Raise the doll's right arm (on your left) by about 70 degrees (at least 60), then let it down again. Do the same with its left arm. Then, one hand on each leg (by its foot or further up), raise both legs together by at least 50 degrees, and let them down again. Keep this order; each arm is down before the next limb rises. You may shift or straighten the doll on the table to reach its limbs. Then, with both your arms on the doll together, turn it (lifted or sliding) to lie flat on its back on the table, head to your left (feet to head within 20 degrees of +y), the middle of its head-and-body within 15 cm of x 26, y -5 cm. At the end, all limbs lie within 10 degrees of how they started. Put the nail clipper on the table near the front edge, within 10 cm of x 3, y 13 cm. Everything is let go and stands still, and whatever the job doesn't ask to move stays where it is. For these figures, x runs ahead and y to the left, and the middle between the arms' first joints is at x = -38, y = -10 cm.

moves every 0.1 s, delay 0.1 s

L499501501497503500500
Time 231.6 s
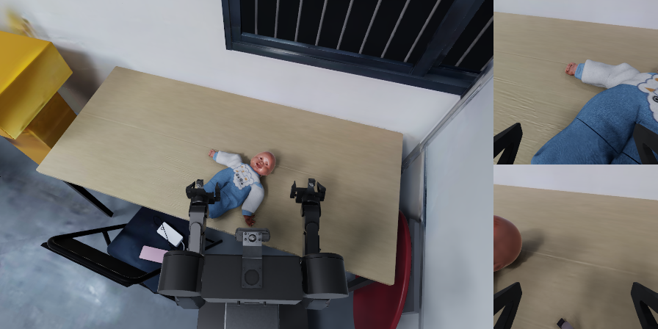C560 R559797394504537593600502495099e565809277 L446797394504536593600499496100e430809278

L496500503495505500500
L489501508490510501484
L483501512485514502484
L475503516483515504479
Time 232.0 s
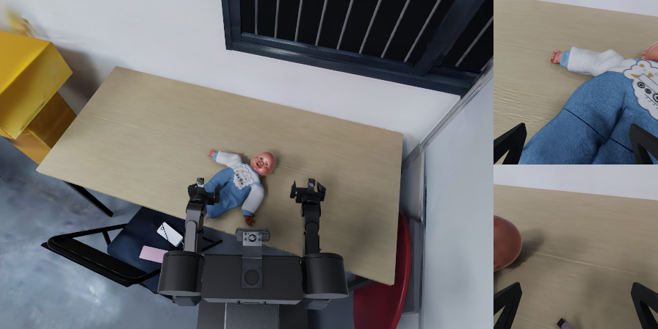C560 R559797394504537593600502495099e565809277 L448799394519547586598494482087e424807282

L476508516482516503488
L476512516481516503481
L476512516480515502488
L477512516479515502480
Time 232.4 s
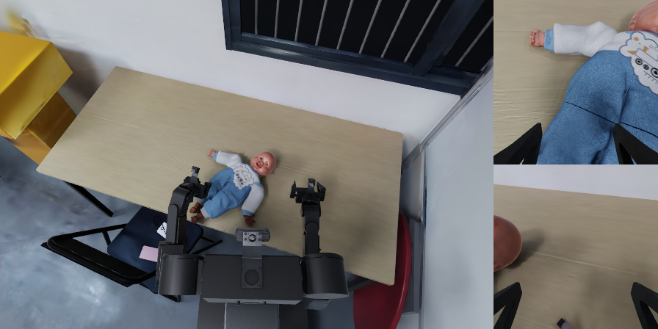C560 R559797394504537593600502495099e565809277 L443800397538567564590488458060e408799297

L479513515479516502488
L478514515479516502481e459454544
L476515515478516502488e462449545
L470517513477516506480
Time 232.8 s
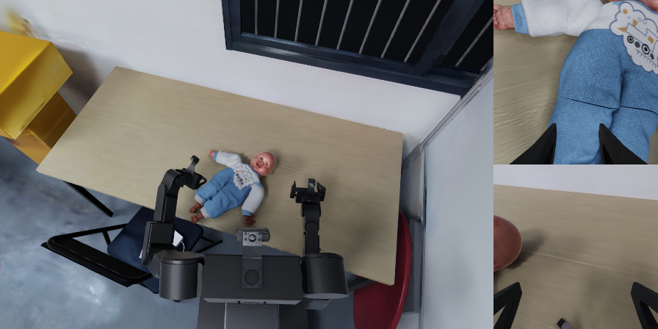C560 R559797394504537593600502495099e565809277 L441803401553579531575473440034e396786314

L474515515478514503488
L480515513478514501484e482429555
L469517511478513506492e489415560
L463514510483508508490
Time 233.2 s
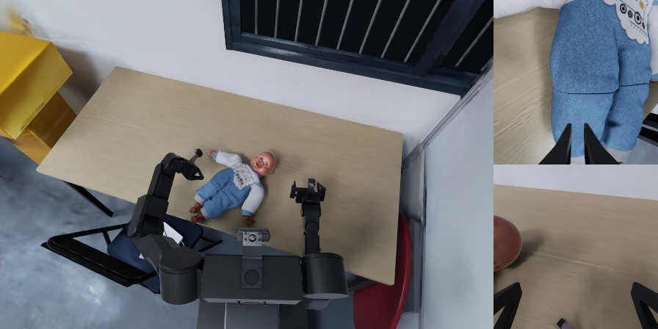C560 R559797394504537593600502495099e565809277 L439805405557582493555455430007e390765333

L471513508487504507500
L481510505493499505500
L491508502497499504500
L499504500
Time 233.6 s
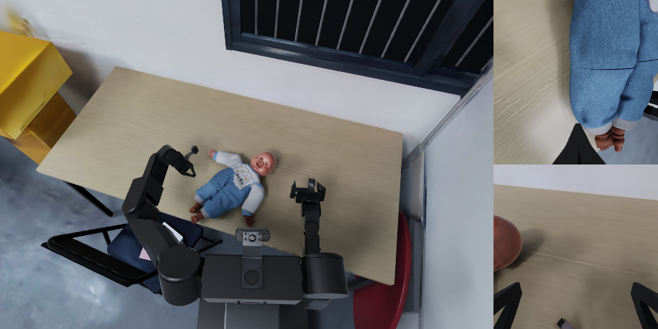C560 R559797394504537593600502495099e565809277 L430807407551583480554450432000e391748346

L500502501
L500502501
L500502501
hold
hold
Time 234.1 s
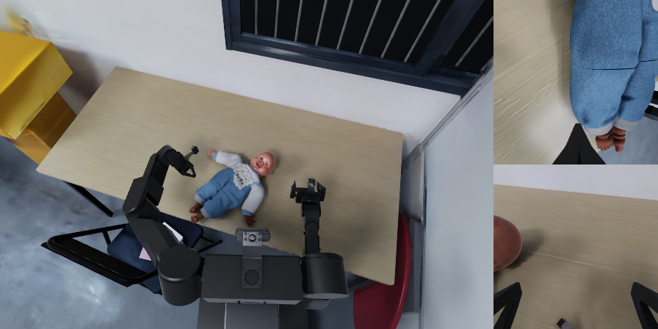C560 R559797394504537593600502495099e565809277 L430808407551584479554450432000e391748346

hold
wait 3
L501504500502499500500
L501508500505498499500
L501515497509498499500
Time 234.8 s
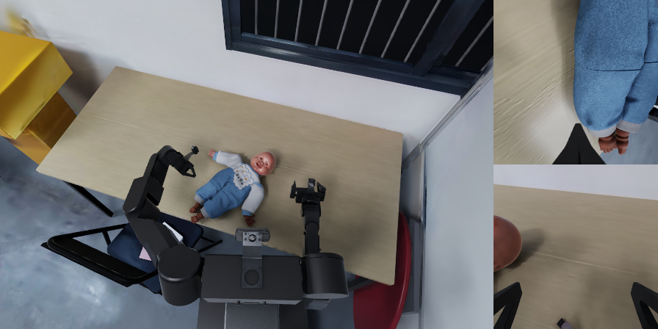C560 R559797394504537593600502495099e565809277 L430809408551584482556452432000e391749346

L500522493513497499500e484501484
L501520491515498498500e480502479
L496521488514500502500
L507517488514499497500
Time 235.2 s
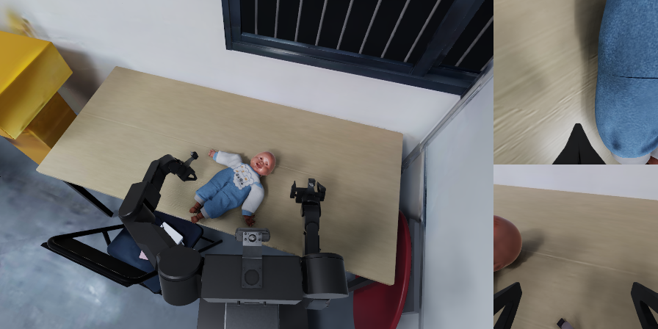C560 R559797394504537593600502495099e565809277 L429820409551586501561465428000e387750341

L513515485513500497500
L514503483508501498500
L516493482503502498500
L518487477505502497500
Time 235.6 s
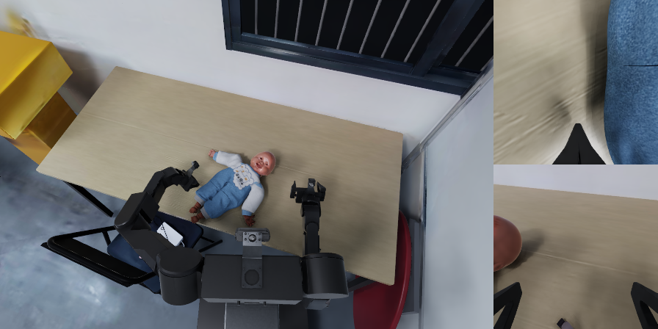C560 R559797394504537593600502495099e565809277 L432828405551585513563473427000e383755334

L517488469506502497500
L518492452506503499500
L524491447507502498500
L538488443508504496500
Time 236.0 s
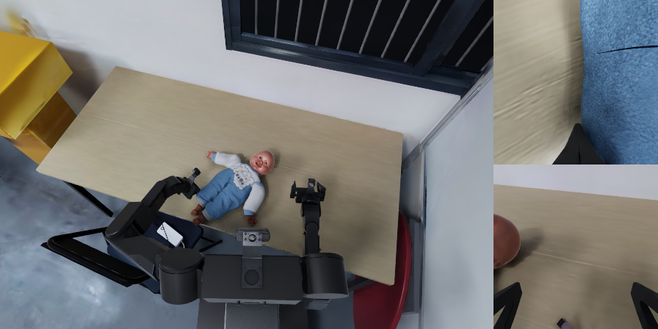C560 R559797394504537593600502495099e565809277 L435828395550584522567478429000e377756324

L545488443508505496500e487507464
L552486447508505495500e493512470
L555485452508504494500
L558483458508504495500
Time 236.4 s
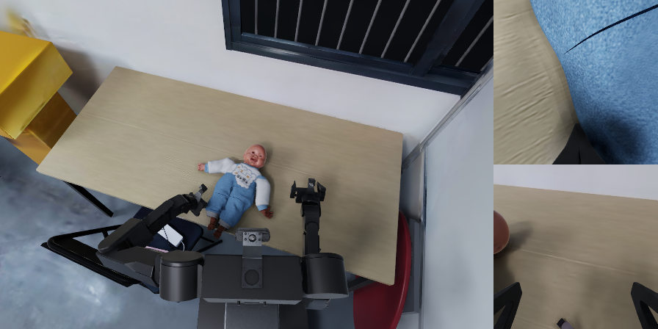C560 R559797394504537593600502495099e565809277 L446829378550581531568485428000e373760312

L561483461508503495500
L569483466508504493500
L578484466507505491500
L577484473507504491500
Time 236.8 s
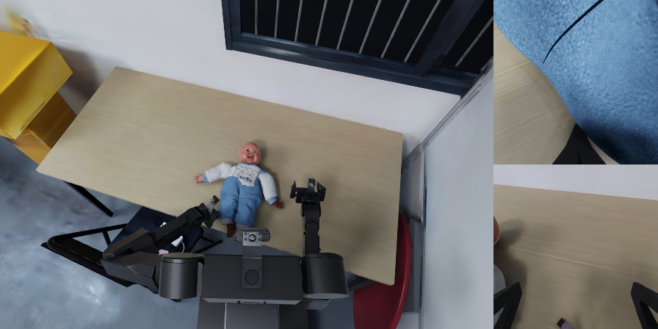C560 R559797394504537593600502495099e565809277 L461829369548578541570494429000e376768308

L572484478507503492500
L568484486507502493500e540542501
L569484491507502493500e545541502
L562484497506501492500
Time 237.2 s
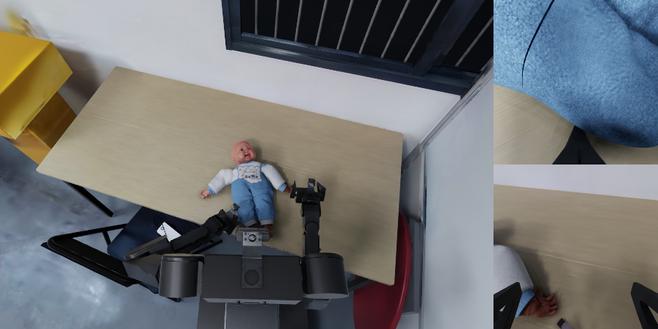C560 R559797394504537593600502495099e565809277 L484829364550572548570499428000e390783310

L551488503506501494500
R498501502500497499500 L530495505504500498500
R495502505499494497500 L518499507
R492506510499488493500 L504492504
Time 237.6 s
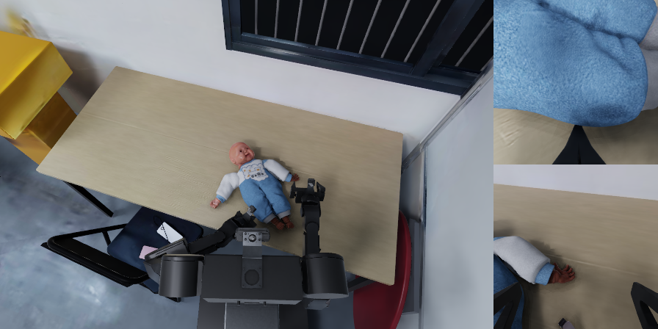C560 R558797394502537593600501497099e566809278 L502826363555566551569499428000e403793311

R487509516498482491500 L498486501
R487511520497479489494 L491472495503499499500
R487510521498479488494 L486459489503500498500
R487512521498479488494 L473457485505498495514
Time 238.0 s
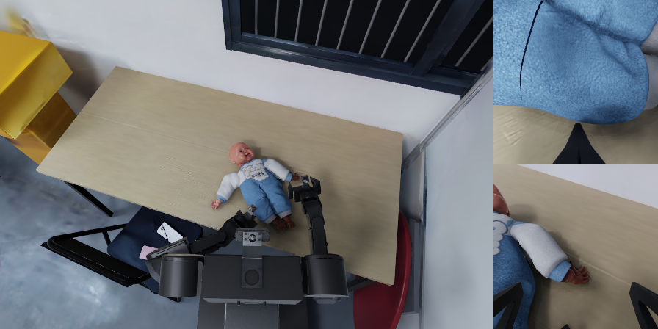C560 R552799399483540590597490523095e578806284 L501824363552568552570500429000e403793311

R486513520497479489500 L457465489507494495510
R488514520496480489500 L446483489505491496520
R489513520497480489500 L446491491506490495511e462480456
R488513520497480489494 L445494494506489495519e466479456
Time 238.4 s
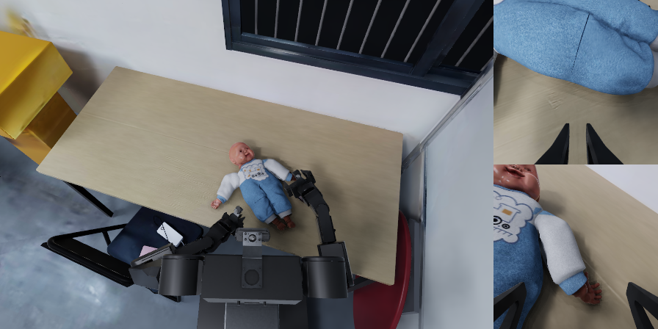C560 R544803406462546580582477552091e589799297 L485817361550561562577502437018e391787302

R489514520497480489494 L445496494505488496514
R489513521497480489494 L445494496506489496520
R490514521496480488500 L446493497507489496514
R492513520497482489500 L448496496505489498518
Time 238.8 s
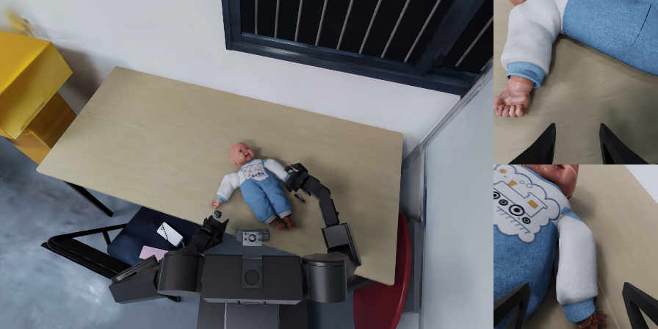C560 R537807412446554564558469575083e595790313 L464818361542552575587500451042e380779288

R494513520497484489500 L451499496504490498511
R498512514497489492500 L464497499504493499510
R501509511498494494500 L471501500502495501505
R502507504498497497500 L483502501
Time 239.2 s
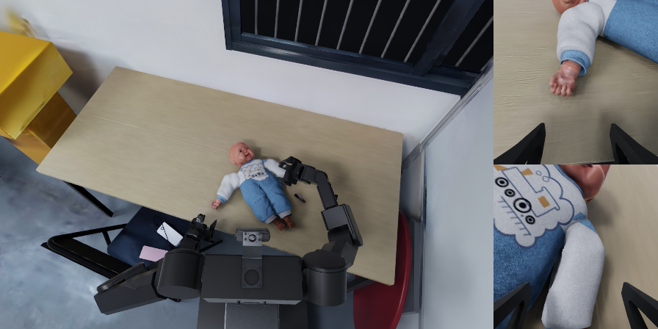C560 R533809418440562551537465586082e596781327 L450818360535545582592498462059e374772280

R502505501 L488501500
R502501502 L492500500
R502500502 L492499500
R501500502 L492499500
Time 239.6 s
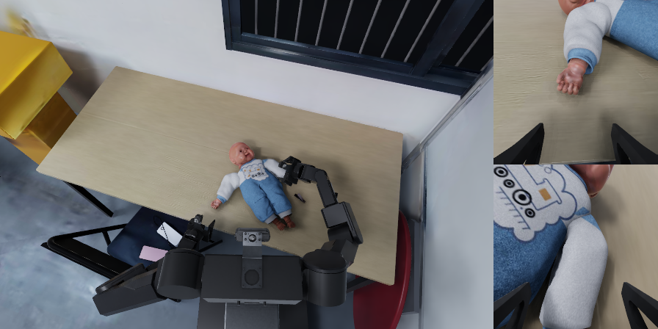C560 R533811418440564549535466587082e596780328 L448818360534545583593498463060e373771280

L492499500
L495499501
L498499500
hold
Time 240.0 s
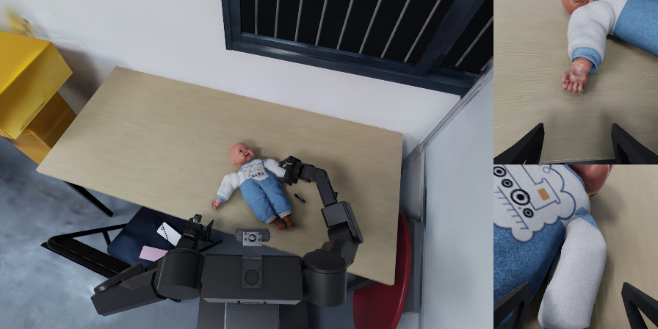C560 R533811419441564548535466587082e596780329 L447818360533545583593500463060e372770280

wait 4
R506500496500502500500 L501499506500504500500
R512500492500504500500 L503500513500507500500
R521501484501506500500 L499501526501511502500
R527504477500507500500 L499501535501514502500
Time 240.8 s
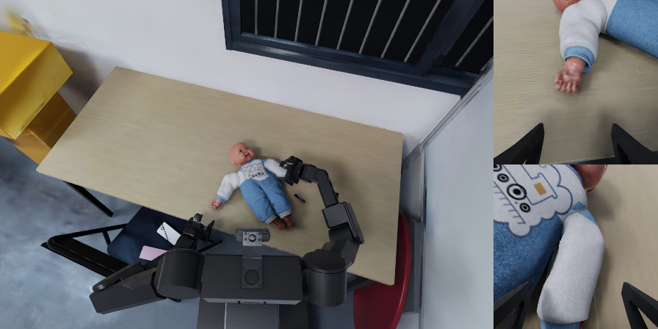C560 R536811418443565550537466586082e597780326 L449819361541546579590497456060e371769282

R527507475500507501500 L497506536501512503500
R524506480501507501500 L500512533501508503500
R507513494501504500500 L507520526500504502500
R492520507 L513523524
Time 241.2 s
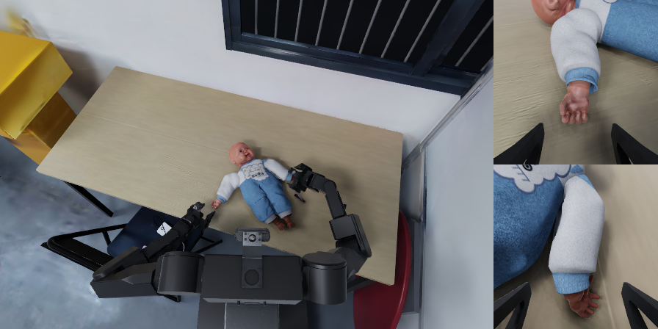C560 R546814411448565556546466582082e602783317 L449819373551545573581501442060e371767291

R487519512 L518520517
R483517509 L515516513
R486513507 L511511512
R490512508 L512510512
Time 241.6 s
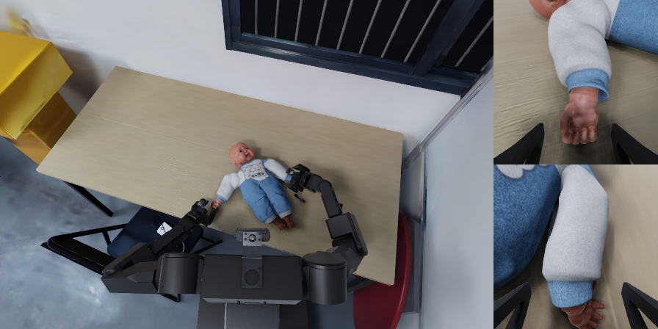C560 R544820415449564557546465581082e599784319 L452825379551546572581501442060e375772296

R490509506499500501495 L513508509500500499495
R490506504500500501495 L511507507500500499495
R492503501500500501495 L508504504500501499495
R494502500499499501495 L507502503500501499495
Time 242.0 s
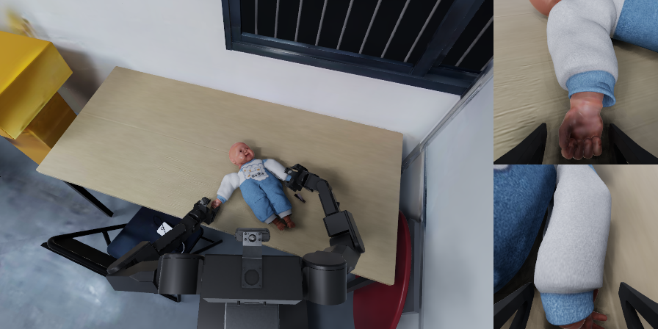C560 R543823417449565557547465581076e598784321 L453828381551546572582500442055e378775297

R494500500500499501495 L507501503500500500495
R494500500500500501495 L507501503500500500495
R493500499500500501495 L508501502500501499495
R493500499500499501495 L509500502501501499495
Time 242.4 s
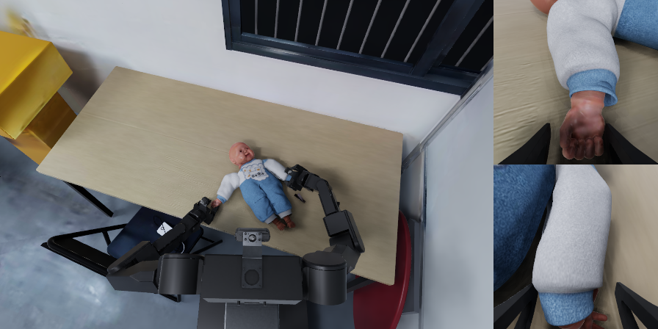C560 R543823417449565557547465581069e597784321 L453828382551546572582500442047e378775298

R494499499500499501495 L506501502500500499495
R496500499500500501495 L504501500500500500495
R498500499500500500495 L501501501500500500495
R499500499500500500495 L501500500500500500495
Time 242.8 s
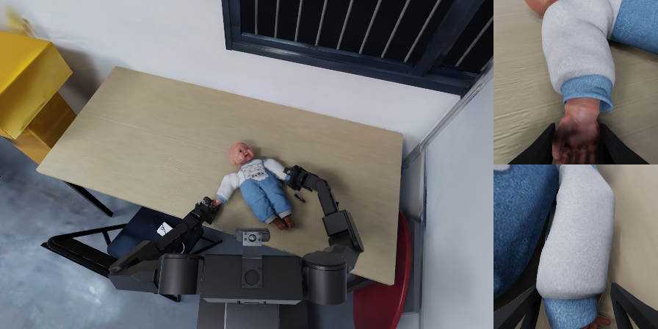C560 R541823417449565556546466582061e597785321 L455828382552546572581500442039e379776298

R499500500500500500495 L500500500500500500495
R500500500500500500495 L501500500500500500495
R500500500500500501495 L500500500500500500495
R501500500500500500495 L501500500500500500495
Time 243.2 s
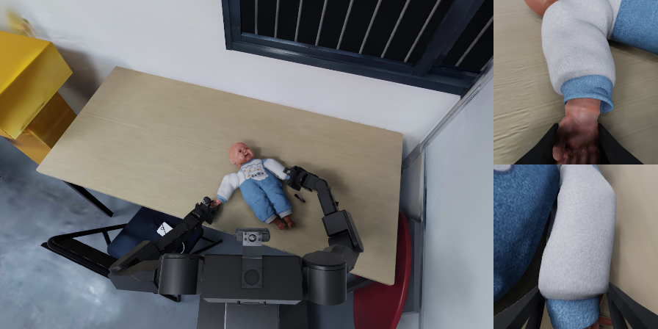C560 R541823417449565556546466582054e597785321 L455828382552546572581500442033e379776298

R501500500500500500495 L500500500500500500495
R500500500500500500495 L501500500500500500495
R501500500500500500495 L500500500500500500495
R501500500500500500495 L501500500500501500508
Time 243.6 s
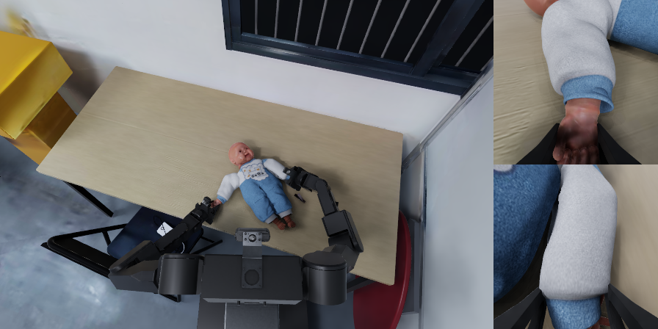C560 R541823417448565556546466582051e597785321 L455828382552546572581500442032e379776298

R501500500500500500508 L500494500499500501500
L498489499497500502500
L499473498494501504500
L499458497492501506500
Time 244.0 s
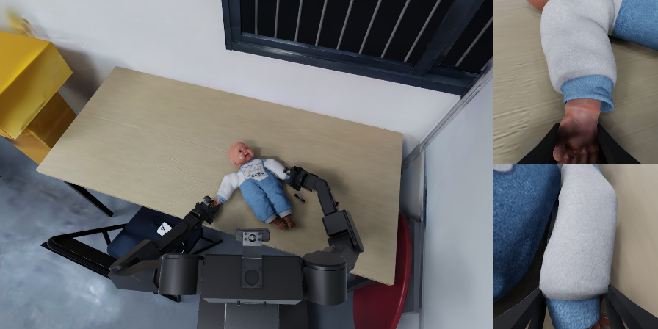C560 R541823417448565556546466582051e597785321 L455829382550552570582499442032e378775299

L502444500493503506500
L504438504494503506500
L509437511495502506500
L512436516495502505500
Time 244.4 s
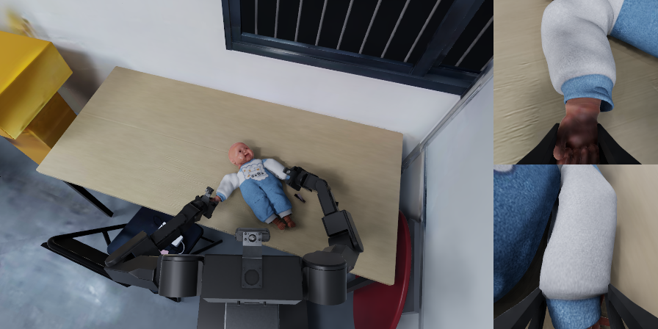C560 R541823417448564556546466582051e597785321 L455817381542571557581498442032e376770305

L517438522496503504500
L521443524496502504500
L525452524495502504500e522499544
L527459523494503504500e524495545
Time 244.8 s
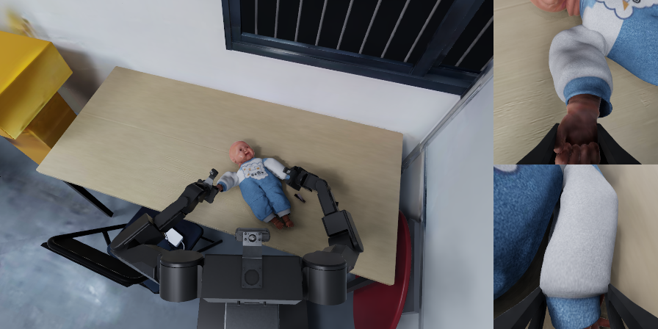C560 R541823417448564557547466581051e597785321 L458800389533582546582499442032e380766319

L521474519495502502500
L512485515497501501500
L503497505
Le499494504
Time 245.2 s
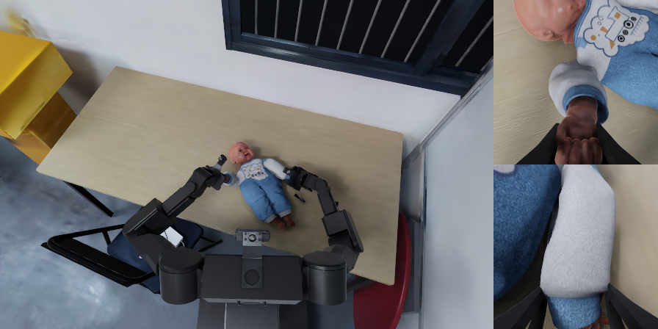C560 R541823417448564556547466582050e597785321 L465789396531586541580499440032e387765332

Le498494502
L498502498
L497504497
L497504497
